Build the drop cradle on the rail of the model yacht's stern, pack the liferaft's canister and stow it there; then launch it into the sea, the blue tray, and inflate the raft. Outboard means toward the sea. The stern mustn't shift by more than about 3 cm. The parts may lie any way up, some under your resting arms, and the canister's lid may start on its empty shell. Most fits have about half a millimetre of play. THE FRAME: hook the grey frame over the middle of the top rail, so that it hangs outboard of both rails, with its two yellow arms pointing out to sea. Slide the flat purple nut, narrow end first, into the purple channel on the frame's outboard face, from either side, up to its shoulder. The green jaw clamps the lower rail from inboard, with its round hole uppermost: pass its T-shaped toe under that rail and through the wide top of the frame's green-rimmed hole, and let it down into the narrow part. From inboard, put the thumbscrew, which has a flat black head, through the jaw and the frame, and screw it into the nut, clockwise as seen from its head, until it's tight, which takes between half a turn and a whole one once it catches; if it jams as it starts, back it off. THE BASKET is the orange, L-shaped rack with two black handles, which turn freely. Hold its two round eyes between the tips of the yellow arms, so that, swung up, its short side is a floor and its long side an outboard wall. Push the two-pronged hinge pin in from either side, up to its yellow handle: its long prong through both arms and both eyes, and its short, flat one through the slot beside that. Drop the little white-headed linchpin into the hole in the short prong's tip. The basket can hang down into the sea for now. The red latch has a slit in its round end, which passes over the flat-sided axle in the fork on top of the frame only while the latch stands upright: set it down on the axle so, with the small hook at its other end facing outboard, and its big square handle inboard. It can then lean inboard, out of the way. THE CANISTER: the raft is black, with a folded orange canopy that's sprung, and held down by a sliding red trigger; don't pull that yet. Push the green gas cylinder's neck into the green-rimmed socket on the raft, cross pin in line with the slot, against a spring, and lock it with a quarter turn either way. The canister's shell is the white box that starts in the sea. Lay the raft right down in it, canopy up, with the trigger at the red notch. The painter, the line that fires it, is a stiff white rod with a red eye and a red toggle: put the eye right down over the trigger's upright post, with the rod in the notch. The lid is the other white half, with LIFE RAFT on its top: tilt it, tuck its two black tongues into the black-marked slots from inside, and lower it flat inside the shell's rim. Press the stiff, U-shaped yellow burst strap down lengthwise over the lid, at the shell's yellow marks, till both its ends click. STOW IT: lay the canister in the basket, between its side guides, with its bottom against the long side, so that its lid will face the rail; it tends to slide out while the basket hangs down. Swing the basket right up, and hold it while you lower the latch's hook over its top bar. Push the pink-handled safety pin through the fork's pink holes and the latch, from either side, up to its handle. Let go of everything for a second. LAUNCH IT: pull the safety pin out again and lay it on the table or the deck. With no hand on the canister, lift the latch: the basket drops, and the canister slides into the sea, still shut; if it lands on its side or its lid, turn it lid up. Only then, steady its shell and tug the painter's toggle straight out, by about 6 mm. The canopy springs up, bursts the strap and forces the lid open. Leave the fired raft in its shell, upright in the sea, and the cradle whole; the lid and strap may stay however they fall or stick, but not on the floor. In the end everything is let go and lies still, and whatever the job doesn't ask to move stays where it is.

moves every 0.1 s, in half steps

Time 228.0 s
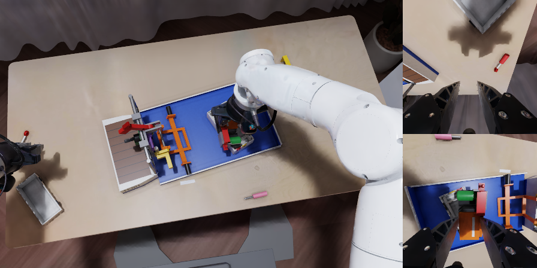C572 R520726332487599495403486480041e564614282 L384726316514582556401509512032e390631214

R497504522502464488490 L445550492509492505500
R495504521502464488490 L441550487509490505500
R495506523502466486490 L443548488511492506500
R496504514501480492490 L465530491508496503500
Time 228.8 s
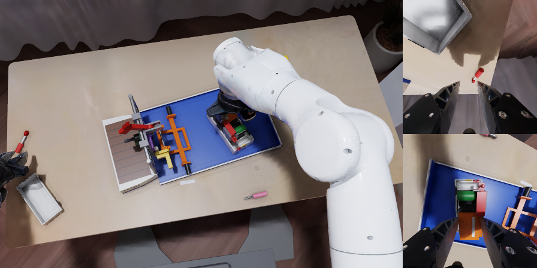C572 R519728337503600494416500446041e552621283 L367739313504573568400502504032e391638217

R505500507503494496490 L485516494504498503500
R503498505 L484514498506498501500
L482516495504496501500
Re477490495 L484512498
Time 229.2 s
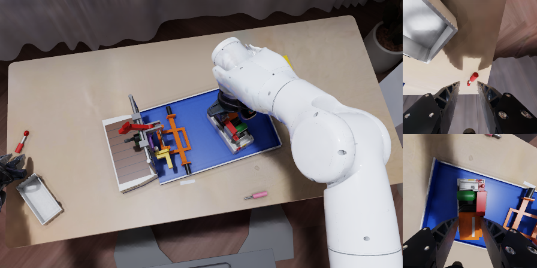C572 R519728338504600495417500445041e551620283 L364741313502571570400502502032e392640218

Re473488494 L488510498504498501500
R504498503 L488510498e500516498
L488512496504498501500
L488508498
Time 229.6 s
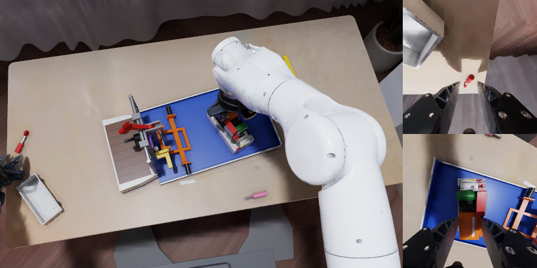C572 R520728338505600495417501444041e548619282 L361743312501569572400501500032e392643218

Re479494495 L492506497
Re479494495
hold
hold
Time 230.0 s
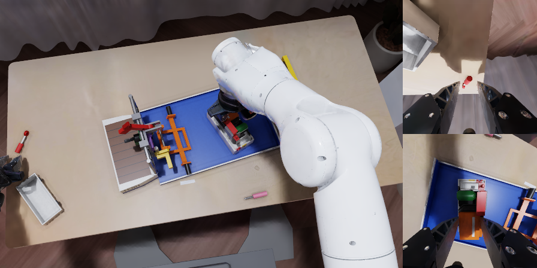C572 R520728338505600495417501444041e546618282 L360743312501569572400501500032e392643218

hold
hold
hold
hold
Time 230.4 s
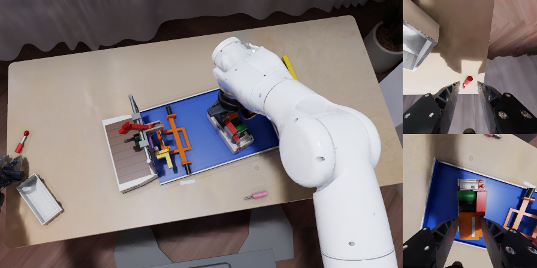C572 R520728338504600495417501445041e546618282 L361743312501569572400501500032e392643218

hold
hold
R498510500500502500490
R498518500500502502490
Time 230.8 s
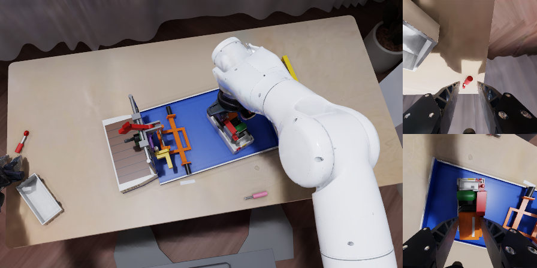C572 R519728338504600495416501445041e545619282 L361743312501569572400501500032e392643218

R500520498
R502516498502502502490
R504510501e484498496
R507510497e480498495
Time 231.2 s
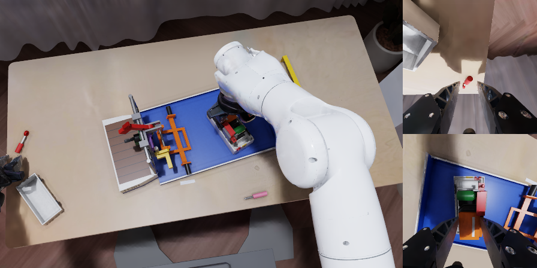C572 R519731338501600496416499446041e545620282 L361743312501569572400501500032e392643218

R504506501
R502506500
R500508498502500500490
R502508498
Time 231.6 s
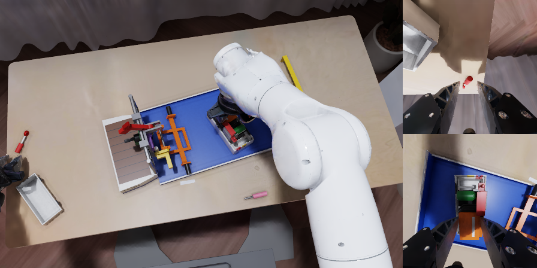C572 R519732338502600497416500446041e543620281 L361743312501569572400501500032e392643218

R503508496
R502508498502500500490e486498496
R502510498e484498496
R505512495502498500490
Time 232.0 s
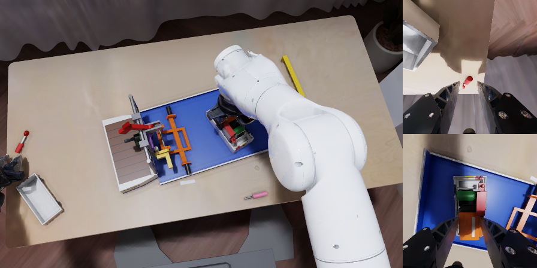C572 R519733339501600499416500446041e541619281 L361743312501569572400501500032e392643218

R505512497
R505510495
R505510495
R505510495
R505510495
R505510495
R505510495
R505510495
R505510495
R505510495
R505510495
R505510495
R505510495
R505510495
R505510495
R505500495496500497490
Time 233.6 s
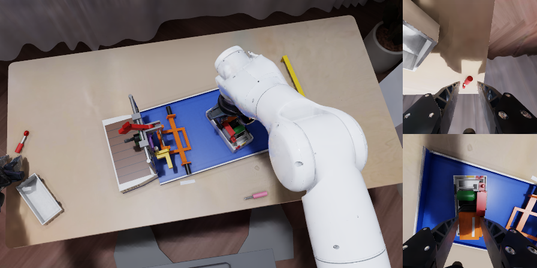C572 R519733339501600499416500446041e541619281 L361743312501569572400501500032e392643218

R505490495495500495490
R502482498495500495490
R499476504494500497490
R499484504
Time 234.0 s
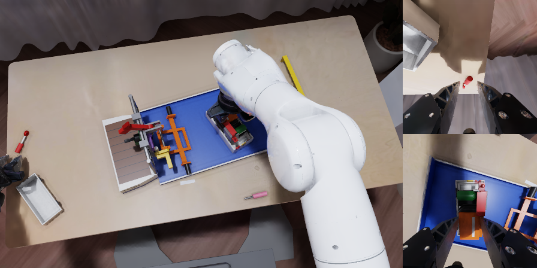C572 R519730338503600495416500446041e541619281 L361743312501569572400501500032e392643218

R500496502e490498497
Re490498497
hold
hold
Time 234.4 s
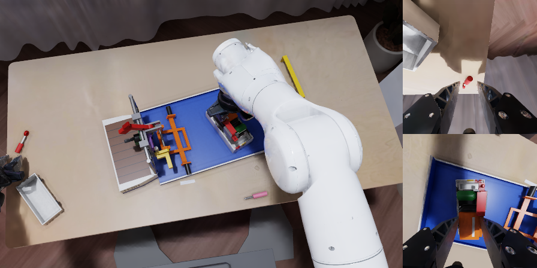C572 R519729338503600495416500446041e539619280 L361743312501569572400501500032e392643218

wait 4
R497502504500498498490
R495506509501496496490
R495510507
R498512502
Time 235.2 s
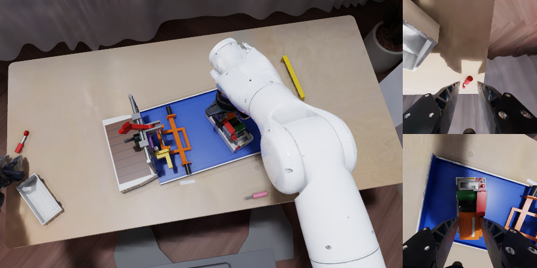C572 R519731339505600495417501444041e539622280 L361743312501569572400501500032e392643218

R502512500
R502514502
R502508502e488514498
R502504502e488510498
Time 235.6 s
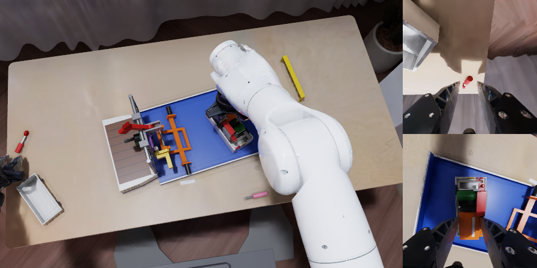C572 R519732339505600495417501445041e538623280 L361743312501569572400501500032e392643218

hold
hold
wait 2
R498504500
R498506500
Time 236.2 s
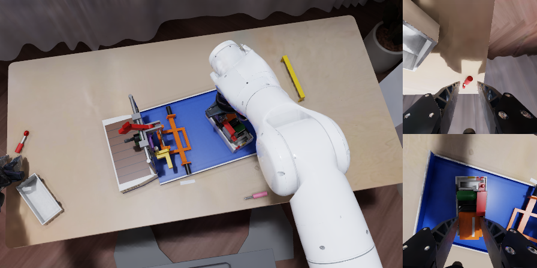C572 R519733339505600495417501444041e537623280 L361743312501569572400501500032e392643218

R500506500
R502506500
R502506500502500500490
R502508500504500503490
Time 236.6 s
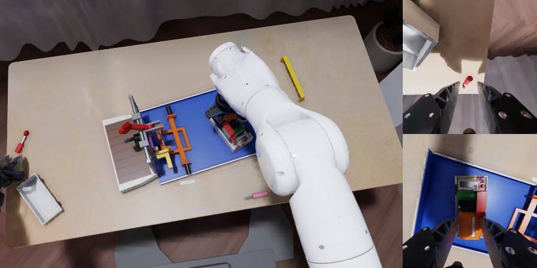C572 R518734339505600495417501444041e537624280 L361743312501569572400501500032e392643218

R502506498504500503490
R504504499504500503490
hold
hold
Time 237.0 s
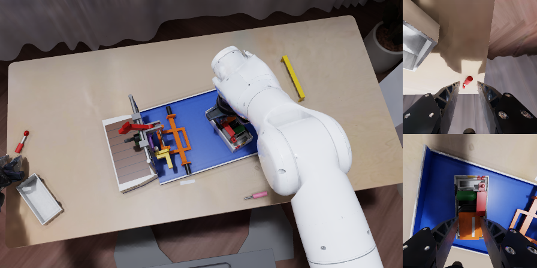C572 R519735339503600498417501444041e537622280 L361743312501569572400501500032e392643218

hold
hold
R502506498509500505490
R503512494517500510490
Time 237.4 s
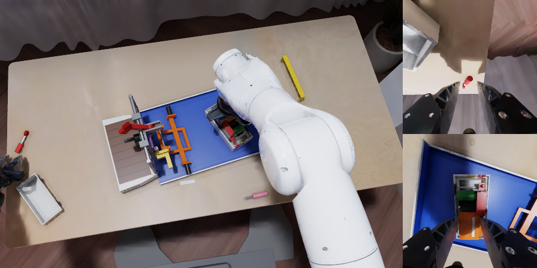C572 R519736340500600503417502444041e538621280 L361743312501569572400501500032e392643218

R506508489509500507490
R503508492
R500512500
R500510500
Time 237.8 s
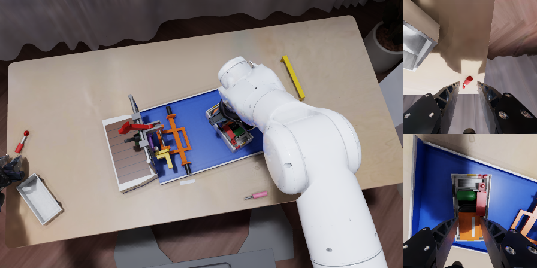C572 R519738338498600505417501444041e539619280 L361743312501569572400501500032e392643218

R500510500
R500514500
R500512500
R500506500
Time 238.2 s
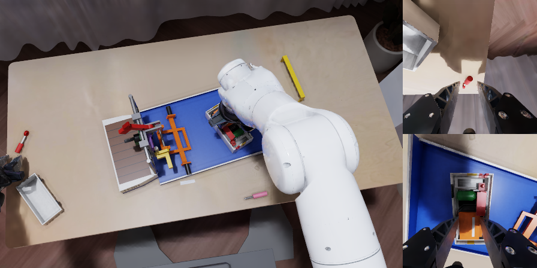C572 R519739338498600505417501444041e539620280 L361743312501569572400501500032e392643218

hold
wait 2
R500502502500500500514
R500500500500500500505
R502500500
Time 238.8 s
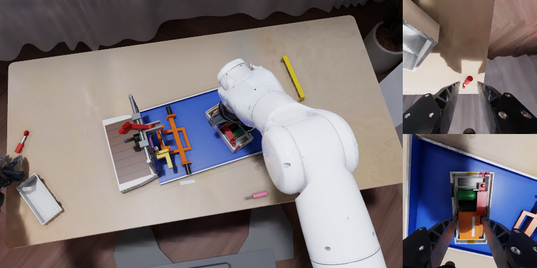C572 R519740339498600506417501444048e539620280 L361743312501569572400501500032e392643218

hold
hold
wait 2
R500484498
R500470498
